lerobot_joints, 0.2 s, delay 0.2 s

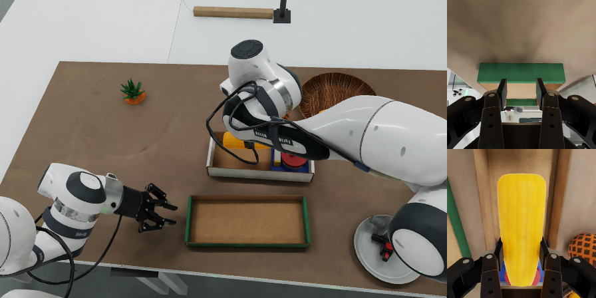R joints 25 29 15 -87 -12 113 -44, 536 37 120, -2 -4 -100, 100 0 -2, 45. L joints -12 -21 11 -169 -62 130 -45, 309 248 57, 5 -72 -69, 100 7 0, 40. Camera -4 16 949, 52 10 -85, 10 -99 -6
{"right_j1.pos": 25.1, "right_j2.pos": 29.0, "right_j3.pos": 14.8, "right_j4.pos": -87.0, "right_j5.pos": -11.7, "right_j6.pos": 113.3, "right_j7.pos": -44.5, "right_grip.pos": 52, "left_j1.pos": -11.7, "left_j2.pos": -21.1, "left_j3.pos": 10.6, "left_j4.pos": -168.7, "left_j5.pos": -61.6, "left_j6.pos": 129.7, "left_j7.pos": -45.3, "left_grip.pos": 46}

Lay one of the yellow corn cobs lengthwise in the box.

{"right_j1.pos": 25.9, "right_j2.pos": 28.9, "right_j3.pos": 15.3, "right_j4.pos": -89.1, "right_j5.pos": -11.2, "right_j6.pos": 117.8, "right_j7.pos": -42.4, "right_grip.pos": 6, "left_j1.pos": -11.7, "left_j2.pos": -21.1, "left_j3.pos": 10.6, "left_j4.pos": -168.7, "left_j5.pos": -61.6, "left_j6.pos": 129.7, "left_j7.pos": -45.3, "left_grip.pos": 46}
